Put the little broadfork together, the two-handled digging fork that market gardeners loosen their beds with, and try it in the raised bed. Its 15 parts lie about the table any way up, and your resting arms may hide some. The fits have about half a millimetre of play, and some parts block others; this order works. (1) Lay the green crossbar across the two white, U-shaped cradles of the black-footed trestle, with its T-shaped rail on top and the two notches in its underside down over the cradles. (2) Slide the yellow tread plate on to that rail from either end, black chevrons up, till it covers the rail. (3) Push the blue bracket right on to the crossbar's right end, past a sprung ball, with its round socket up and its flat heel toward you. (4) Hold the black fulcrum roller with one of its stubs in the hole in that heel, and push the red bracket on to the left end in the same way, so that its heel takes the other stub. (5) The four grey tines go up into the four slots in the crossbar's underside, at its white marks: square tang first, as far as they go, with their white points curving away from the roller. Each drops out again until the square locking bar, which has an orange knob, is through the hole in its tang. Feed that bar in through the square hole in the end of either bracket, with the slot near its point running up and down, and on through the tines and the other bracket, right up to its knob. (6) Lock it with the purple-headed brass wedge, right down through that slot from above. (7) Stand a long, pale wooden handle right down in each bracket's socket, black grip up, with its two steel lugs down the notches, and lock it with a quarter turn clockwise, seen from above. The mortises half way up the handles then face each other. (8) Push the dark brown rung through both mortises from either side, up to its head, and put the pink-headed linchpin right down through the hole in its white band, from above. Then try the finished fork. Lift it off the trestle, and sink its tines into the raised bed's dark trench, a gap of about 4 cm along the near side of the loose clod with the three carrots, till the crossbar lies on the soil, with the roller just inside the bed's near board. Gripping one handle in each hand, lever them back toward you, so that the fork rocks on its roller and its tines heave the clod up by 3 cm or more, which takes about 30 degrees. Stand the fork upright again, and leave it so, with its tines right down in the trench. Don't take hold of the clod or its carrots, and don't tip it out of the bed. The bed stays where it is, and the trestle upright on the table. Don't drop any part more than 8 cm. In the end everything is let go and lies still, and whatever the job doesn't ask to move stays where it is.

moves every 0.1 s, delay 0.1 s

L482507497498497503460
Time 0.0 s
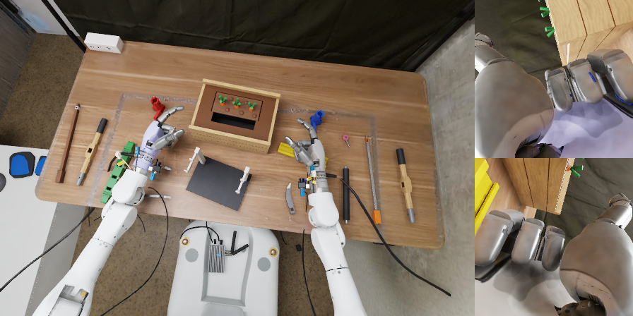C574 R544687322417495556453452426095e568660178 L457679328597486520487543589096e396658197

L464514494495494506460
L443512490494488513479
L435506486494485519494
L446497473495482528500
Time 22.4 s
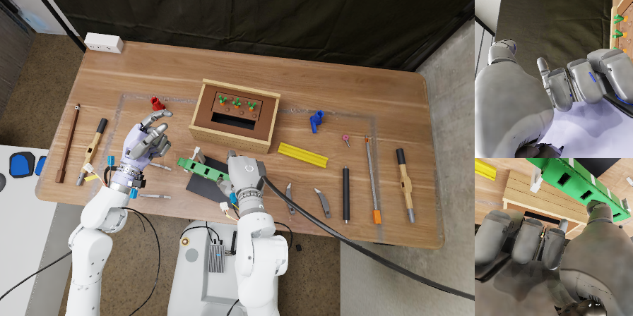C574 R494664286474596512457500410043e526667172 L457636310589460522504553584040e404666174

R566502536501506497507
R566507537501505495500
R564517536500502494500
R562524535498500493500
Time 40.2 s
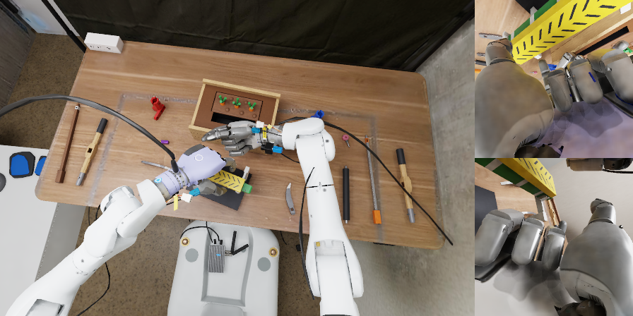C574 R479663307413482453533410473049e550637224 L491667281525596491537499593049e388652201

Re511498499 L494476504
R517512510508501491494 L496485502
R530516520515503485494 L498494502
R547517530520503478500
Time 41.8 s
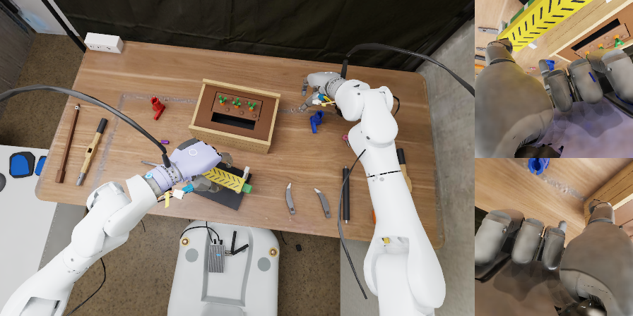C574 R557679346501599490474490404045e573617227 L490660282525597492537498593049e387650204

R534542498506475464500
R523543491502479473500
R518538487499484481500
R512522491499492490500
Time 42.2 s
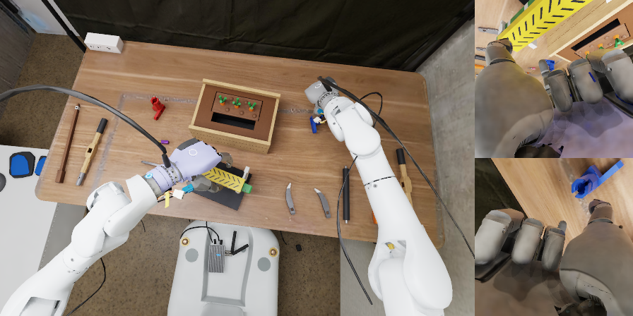C574 R570692347544589507504505400045e575618225 L490660282525597492537498593049e387650204

R503510495499498497500
hold
hold
hold
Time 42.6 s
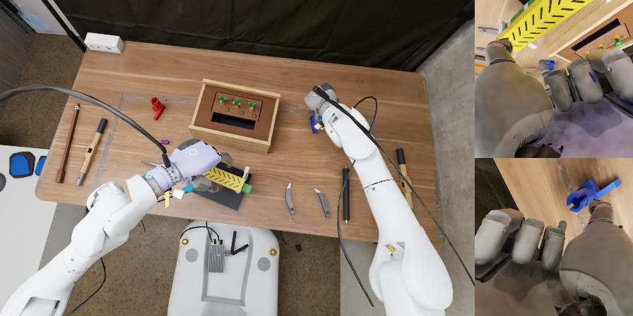C574 R571696345549587508509504400045e576619224 L490660282525597492537498593049e387650204

hold
R504511500
R508520500500499499500
R509527497
R509528497499499500500
R506519498499499500491
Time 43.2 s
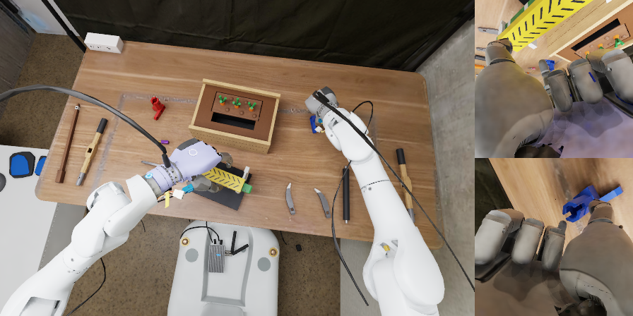C574 R574703345549586509510505401045e573620225 L490660282525597492537498593049e387650204

R505511498499500499491
R501503500500500500462
R499501501500500500465
R499500501500500500477
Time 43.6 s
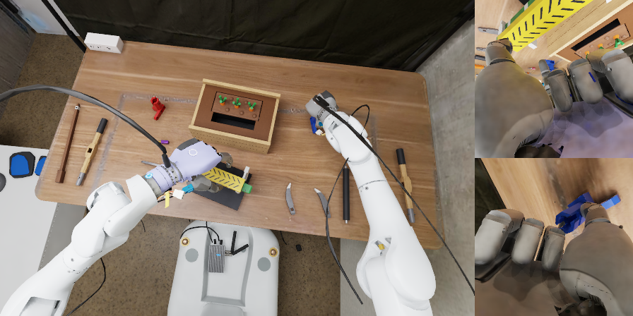C574 R576707345550586508510504401025e571621226 L490660282525597492537498593049e387650204

R499499501500500500477
R499499500500500500477
R499493501
R499487501
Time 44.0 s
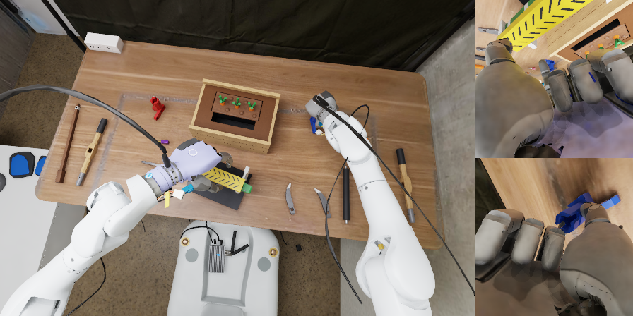C574 R575707345550586508510503401025e571621226 L490660282525597492537498593049e387650204

R499475502
R498466502
R498475503
R497489504
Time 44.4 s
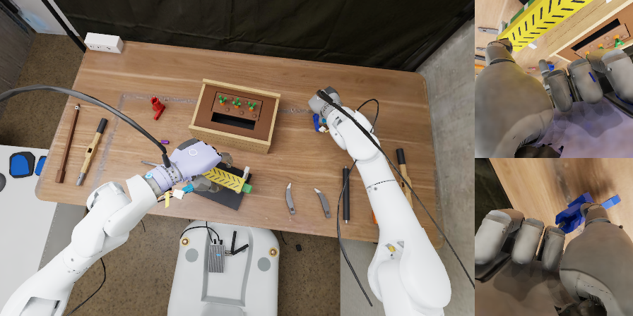C574 R576699344550586508510503401025e575619224 L490660282525597492537498593049e387650203

R498499501
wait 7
L508501483499504492500
L515503467497508484500
L517510451491509474500
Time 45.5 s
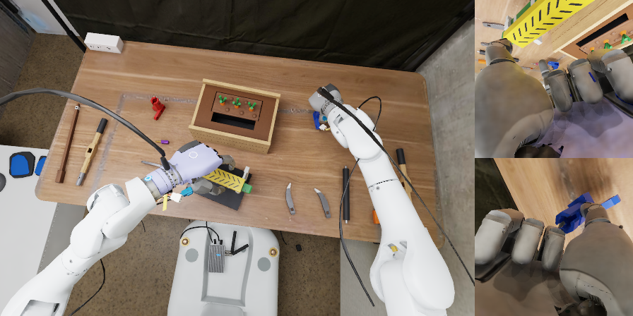C574 R575697345550586508510504401025e576618224 L492659278532594490541495591049e387652199

L517512445486508466500
L511521449479501464500
L507526456474496465500
L505526464471492467500
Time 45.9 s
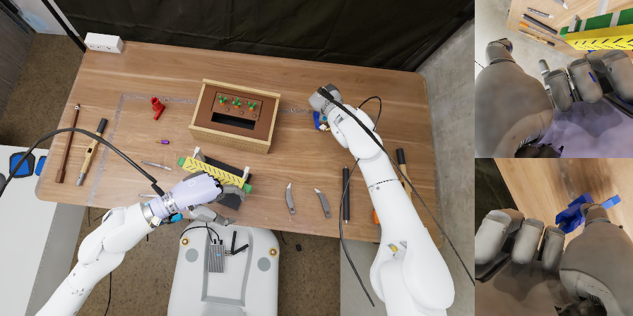C574 R575697345550586508510504401025e576618224 L499662258570565470545493589049e387658176

L504524470469489468500
L502520479469487469500
L501517486469486470500
L496512497471483471500
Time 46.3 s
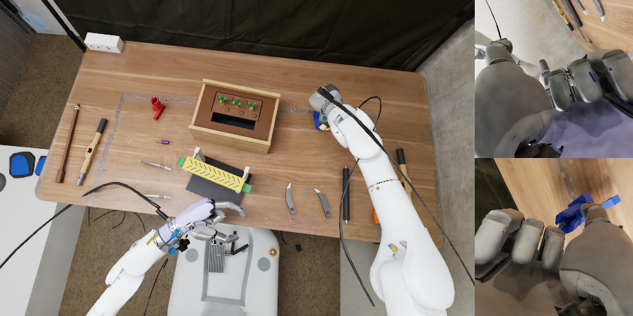C574 R575697345550586508510504401025e576618224 L500669248594512467531515594049e397661154

L493510505472481471500
L485509515473479471500
L480509522475478471500
L478507524481480475500
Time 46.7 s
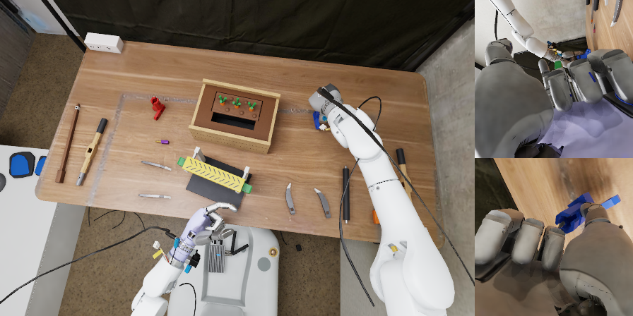C574 R575697345550586508510504401025e576618224 L495672253593464499517541589049e411662140

L479506522485483480500
L487503513492490490500
L496501503497497497500
hold
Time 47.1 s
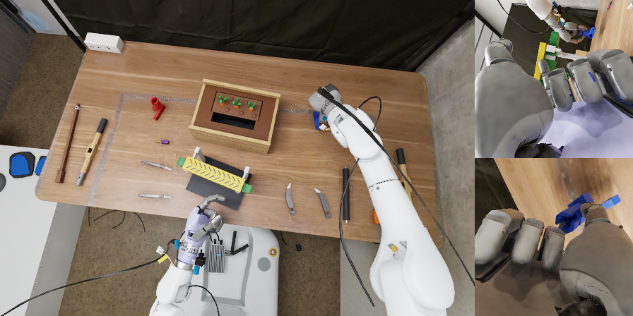C574 R575697345550586508510504401025e576618224 L489674260581446523511553584049e422661135

hold
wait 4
R498498501e500499500
R491493506502500502490e499498502
R482487513504501503490e497495504
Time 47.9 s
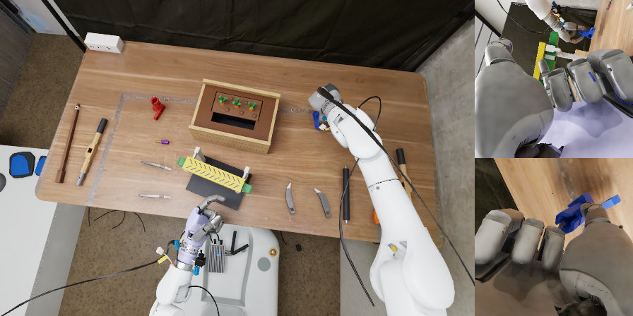C574 R575697345549587508510504401025e576617225 L489674260581446524511554584049e422661135

R472480519506502504490e495492507
R464475522507502505490e493489509
R461471523508502506490e492487510
R461470522508504506490e491485511
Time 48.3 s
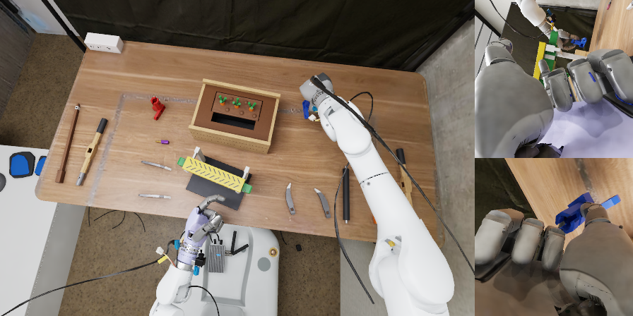C574 R563689353543589514505513401025e574614227 L489674260581446524511554584049e422661135

R462470520507506506490e489482512
R464471516506506505490e488480512
R471473512505508504490e489478511
R481478507504510503490e489476511
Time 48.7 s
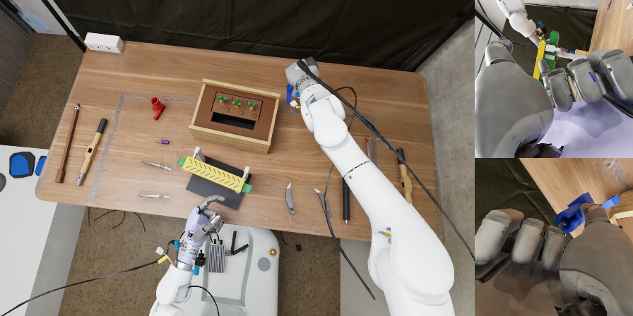C574 R548677360535592518493522403025e570607232 L489674260581446524511554584049e422661135

R491482501503512501490e490475510
R504486496502513499490e491474508
R515489490501515497490e491473507
R529490485501517494490e491472506
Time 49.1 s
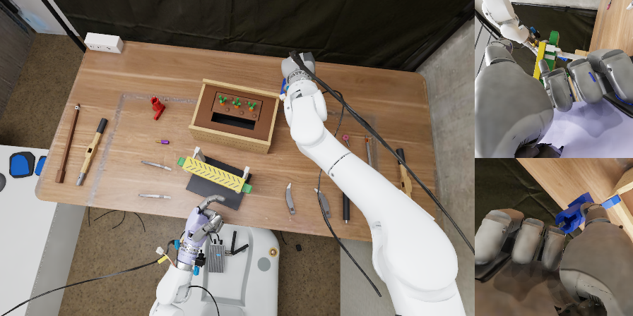C574 R546671360534593515474524407025e565598236 L489674260581446524511554584049e422661135

R540489480500518492490e492472505
R550487476500518490490e493473503
R556483472500519488490e494474502
R559480468500519487490e494475501
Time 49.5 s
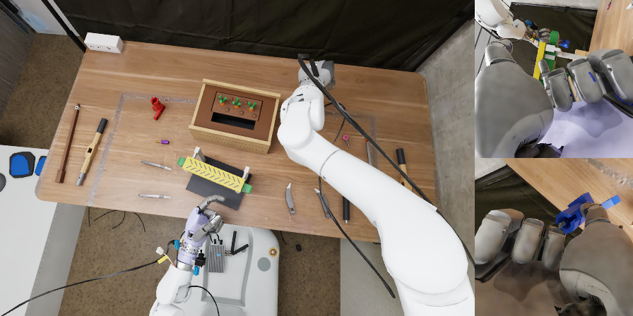C574 R562668350546589503452527417025e562587237 L489674260581446524511554584049e422661135

R559478466501518488490e495476500
R557475467501516488490e497478499
R551474470501514489490e497482499
R541477474501512490490e497486499
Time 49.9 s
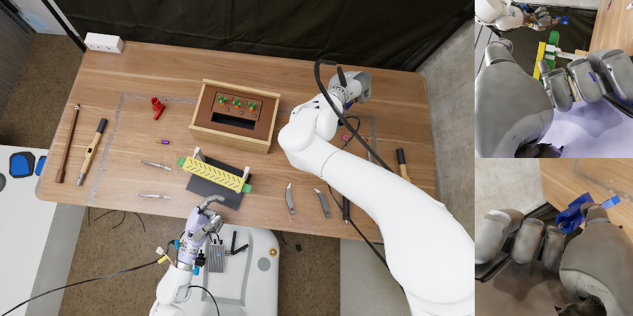C574 R585660336558581490437536431025e560579237 L489674260581446524511554584049e422661135

R530482480500509492490e497490499
R517489487500505496490e499494499
R507495494e500497499
R502498499
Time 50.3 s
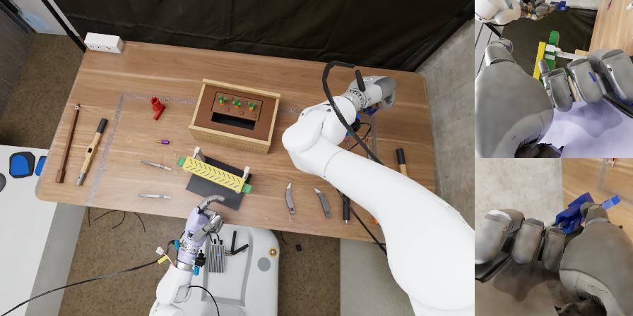C574 R595654329563576484433542438025e559575237 L489674260581446524511554584049e422661135

hold
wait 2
R497501499e498500500
R487503499499498501490e496496501
R473505500498495503490e492492501
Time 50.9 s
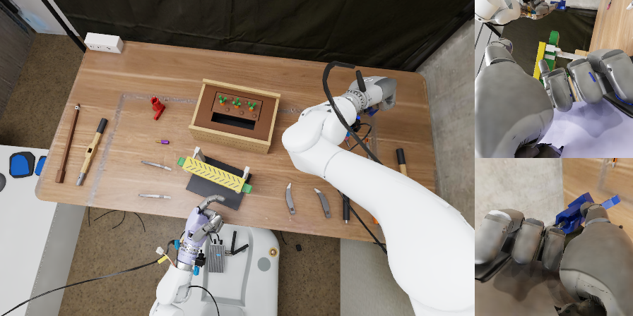C574 R594654329563576483433542438025e559574237 L489674260581446524511554584049e422661135

R460506499497493505490e489487500
R449506496496492506490e486483500
R441506491496490506490e482480499
R436507485495489506490e480477498
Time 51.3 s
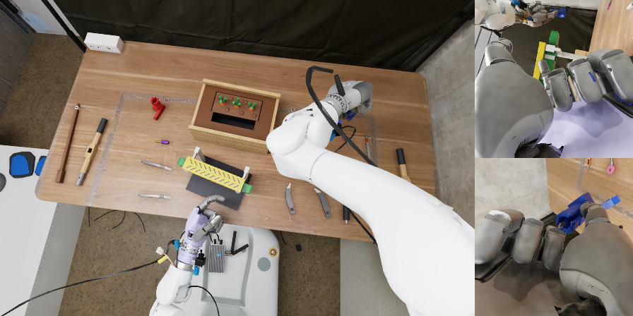C574 R578658327558580485436533431025e554569237 L489674260581446524511554584049e422661135

R436507479495489506490e479476496
R437506473495489505490e477475494
R441506466494490504490e476475493
R448506461494491503490e476475491
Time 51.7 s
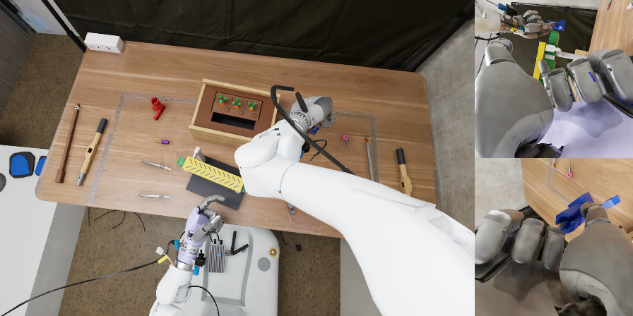C574 R552662316553584486444522420025e545560236 L489674260581446524511554584049e422661135

R457505457494492502490e477476490
R466504456495493501490e479477489
R474502456496494500490e480480489
R482501459496496499490e481482489
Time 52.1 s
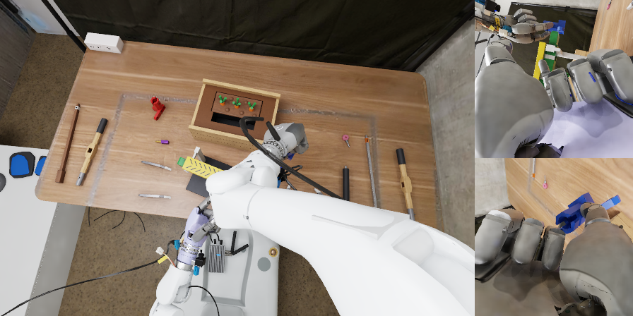C574 R536666298552584483451513414025e536551232 L489674260581446524511554584049e422661135

R488500464496497498490e483485490
R493500471498498498490e486488491
R497500478e490491493
R499499487499499499490e495494495
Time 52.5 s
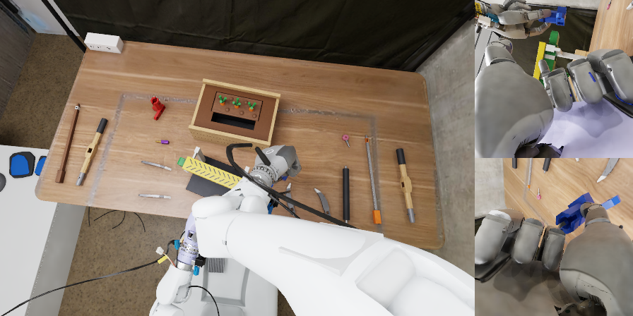C574 R532666284553582481454510412025e529546229 L489674260581446524511554584049e422661135

R500499496e498497498
R499499499
hold
hold
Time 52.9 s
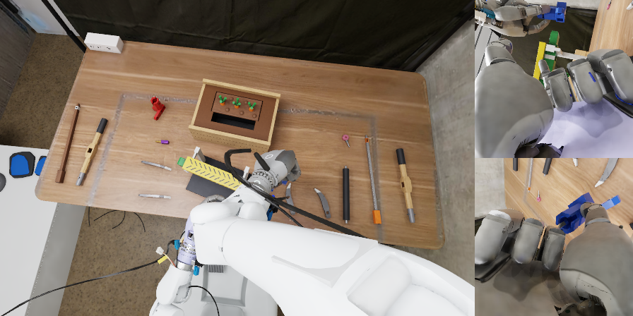C574 R532666282554582481454509412025e528544227 L489674260581446524511554584049e422661135

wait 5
R483503489499497503490e496496497
R452508468498493509490e486490490
R445508462497492510490e483489488
R469503480499495505490e490493493
R492499497
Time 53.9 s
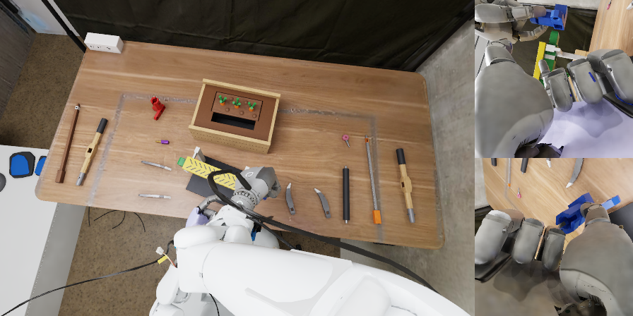C574 R517669271547586482460503408025e524542225 L489674260581446524511554584050e422661135

hold
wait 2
R498499501
R496498503499500500490
R493499504
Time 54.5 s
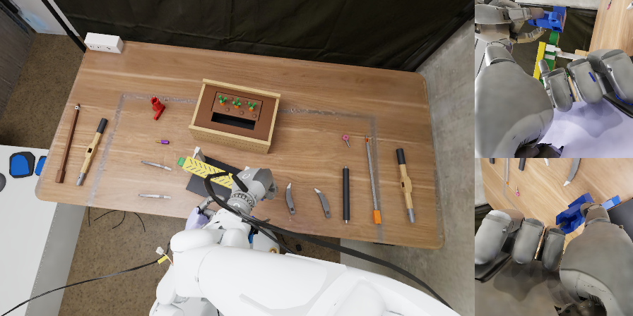C574 R515669271547586482461503408025e523541224 L489674260581446524511554584050e422661135

R491499504
R491501503
R491501504
R491501504
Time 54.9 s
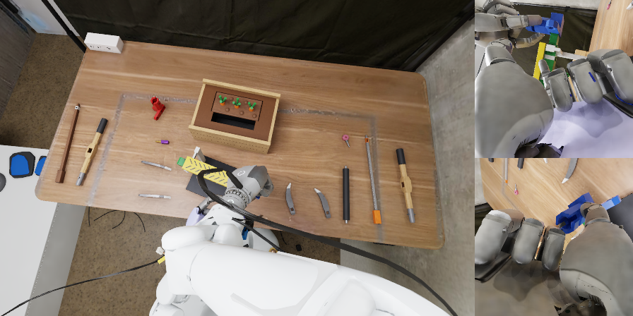C574 R512668272547586482460502408025e521542224 L489674260581446524511554584050e422661135

R491500504
R493500503
R494500503
R492500504
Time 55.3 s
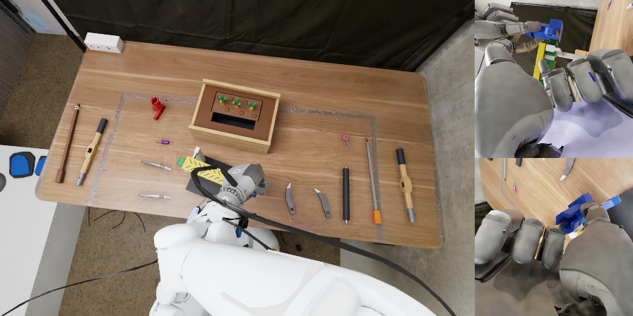C574 R510668273547586481460502408025e520543225 L489674260581446524511554584050e422661135

R492500504
R495500502
R498500501
hold
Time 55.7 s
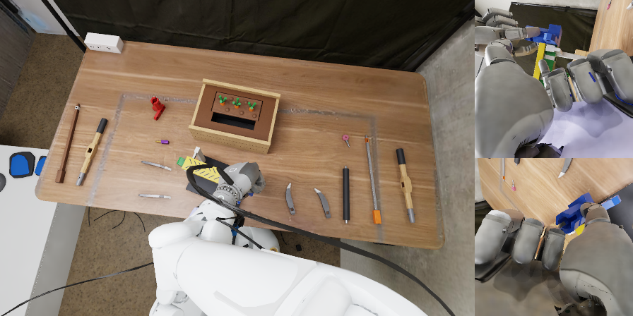C574 R508668274547586482461502408025e519544225 L489674260581446524511554584050e422661135

hold
R500500501500500500517
R500500501500500500517
R500500500500500500515
hold
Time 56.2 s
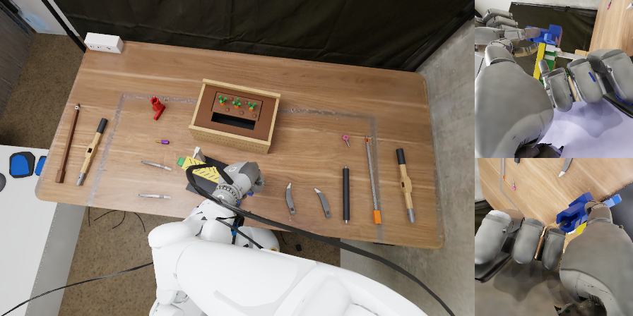C574 R508668274547586482461502408036e519544225 L489674260581446524511554584050e422661135

hold
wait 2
R494495502 L483496507506499509494
R487489505 L467492514512499517494
R482485508 L451480525519498525500
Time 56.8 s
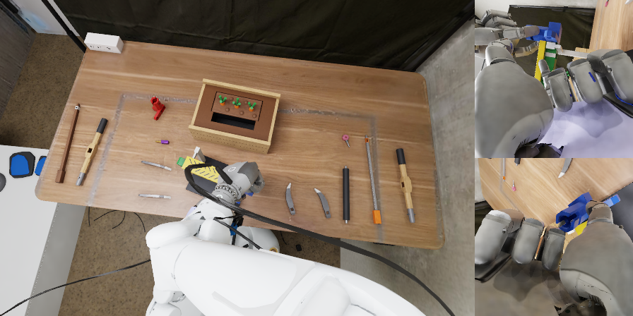C574 R507667274548586481460502408037e518544224 L485673261585451521507550586047e419661137

R482484508 L447471531523498529500
R483485507 L449460536527498531500
R483485507 L454456539528498532500
R489490505e491495492 L460457545529498533500
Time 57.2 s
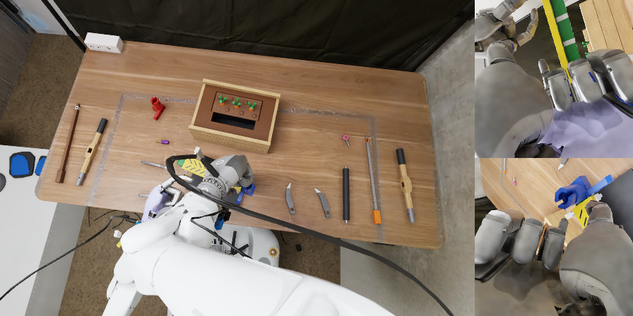C574 R500662277547586481461502408037e516542222 L466662273598483513491519598046e404662147

R495496503e493496494 L462460551529497533500
R501499501 L465477559524495532500
R502499501 L466491564518494531500
L467506565511493527500
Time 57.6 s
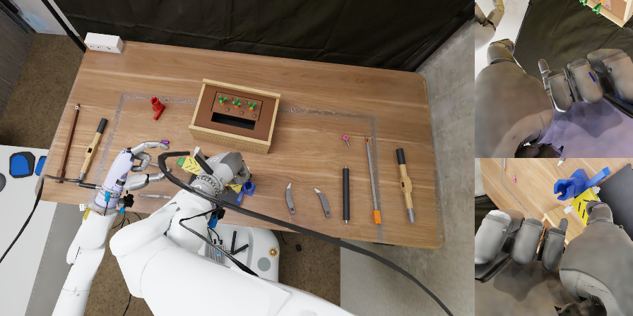C574 R498660278547586482461502408037e514541221 L453652294595524518487478597046e392661168

L468511564507492523500
L468519561502492521500
L468522558499492519500
L465523556497491517500
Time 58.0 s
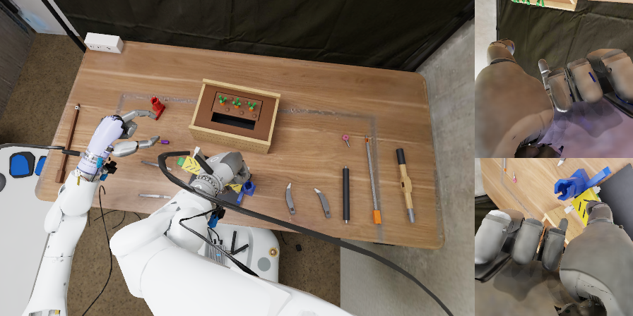C574 R498660278547586482461502408037e514541221 L440659318580552530486467593046e388657187

L464524554496490517500
L461525552494490516500
L459526550493489514500
L459530547490488512500
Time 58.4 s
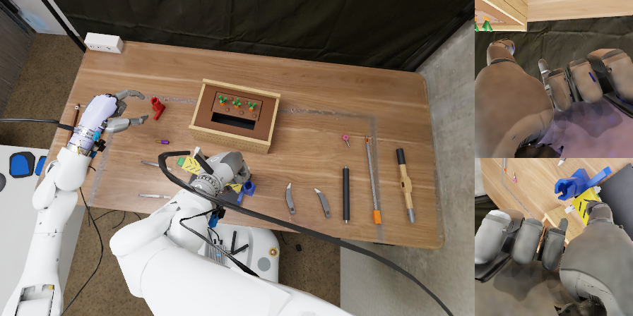C574 R498660278547586482461502408037e514541221 L425670339561571536481470593046e387651202

L462534545488488511500
L481541537484490507500
L500547530482492503500
L519540516485496499500
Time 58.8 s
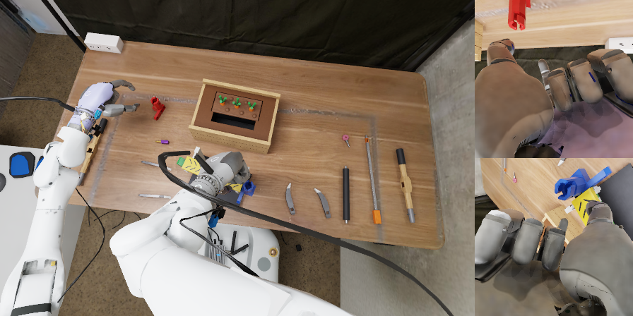C574 R498660278547586482461502408037e514541221 L413687355546584528469485594046e391645216

L526529507488499498500
L517514503494500498500
L506504502
hold
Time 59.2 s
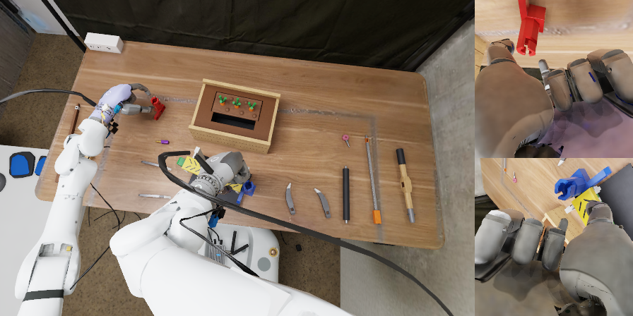C574 R498660278547586482461502408037e514541221 L420697358547587518467499594046e398642224

hold
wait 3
L503509502
L507518503
L510525503
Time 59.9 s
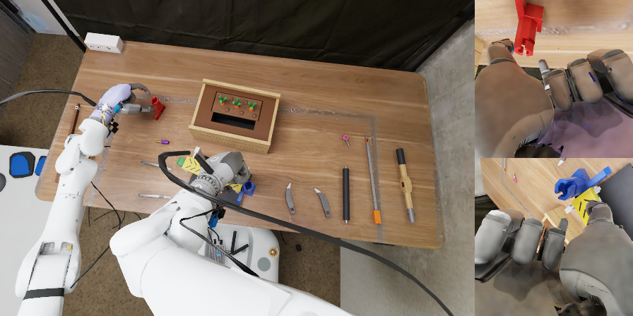C574 R498660278547586482461502408037e514541221 L420699359547586518466499594046e400641225

L510525504
L506516503500501501491
L504507502500501501491
L501501502500500500462
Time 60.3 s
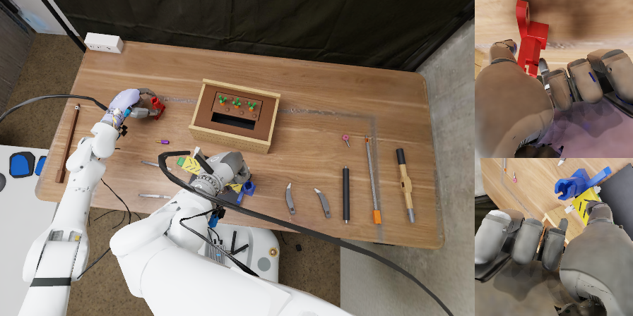C574 R498660278547586482461502408037e514541221 L423707360547586518467498594038e405636232

L501501500499500500465
L501501500500500500477
L501501500500500500477
L501501499500500500477e499503497
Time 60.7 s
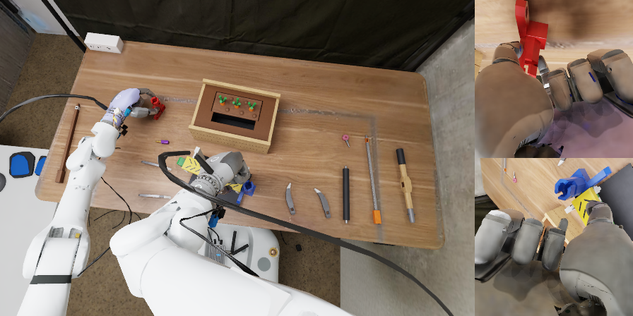C574 R498660278547586482461502408037e514541221 L423707360547586518466498594025e406635233

L501494499e492512488
L500489499
L500477500
L500469499
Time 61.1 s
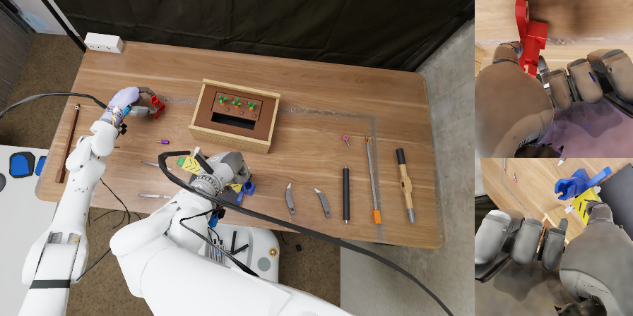C574 R498660278547586482461502408037e514541221 L423704360547587518466499594025e404638230

L500478499
L499493500
L499502499
hold
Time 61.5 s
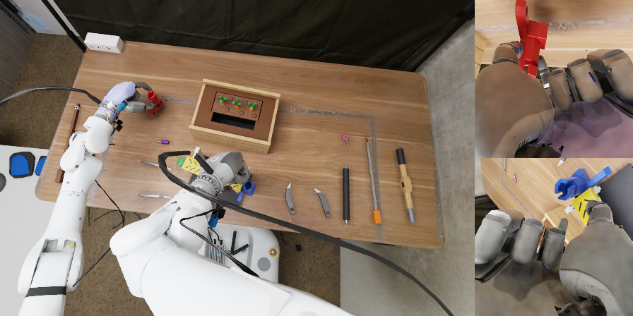C574 R498660278547586482461502408037e514541221 L423697360547586518466498594025e400641226

hold
hold
L503482503502500501490
L505463505504499501490
L504445499505498503490
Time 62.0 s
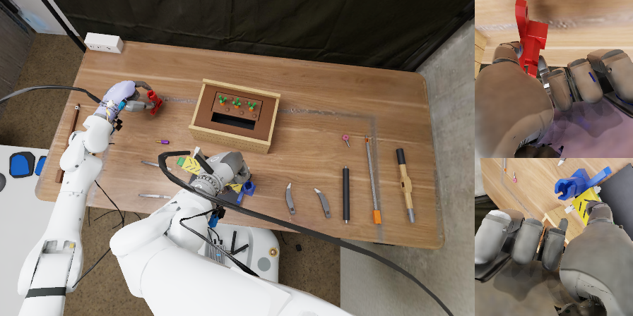C574 R498660278547586482461502408037e514541221 L424693361546586519466497594025e399642224

L502440490505497505490
L499444473505495507490
L497452459504493508490
L501468444504493506490
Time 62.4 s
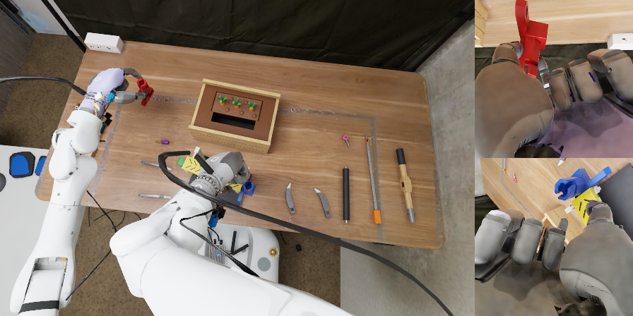C574 R498660278547586482461502408037e514541221 L424671355538588527460489591025e393647214

L506478437504494504490
L515494433501497502490e484513449
L522500434499499500490e487510453
L530508436497501497490
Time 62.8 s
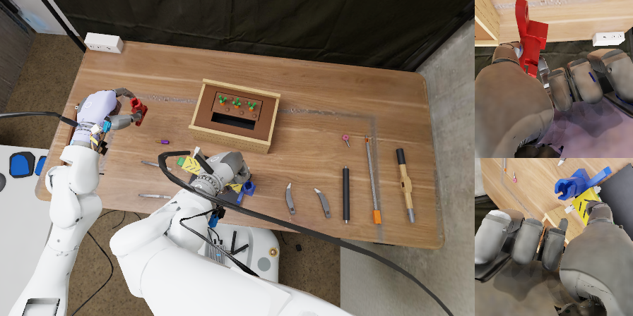C574 R498660278547586482461502408037e514541221 L427662331532589533454484587025e387654195

L536512439496502495490
L538515445495503494490
L541515450495504493490
L535513461495503493490
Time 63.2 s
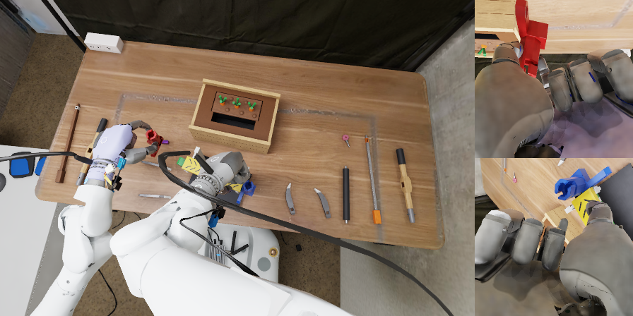C574 R498660278547586482461502408037e514541221 L440666308539588528456491589025e387658181

L529511469495503494490
L515506483497502497490
L505502494
hold
